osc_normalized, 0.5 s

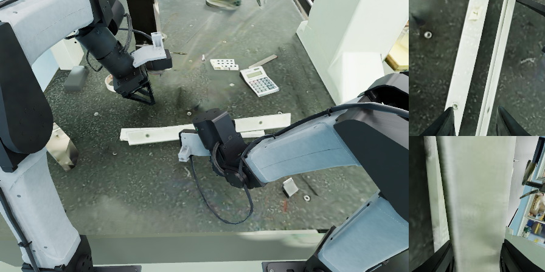R 342 -52 85, 88 -1 -48, 48 11 87, 38. L 372 120 178, 7 -43 -90, -96 -26 5, 34. Camera -81 4 569, 64 -2 -77, -3 -100 1

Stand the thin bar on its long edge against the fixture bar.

[0.018, 0.084, -0.025, 0.010, -0.205, 0.015, 1.00, 0.055, -0.093, -0.083, -0.014, 0.013, -0.191, 0.32]
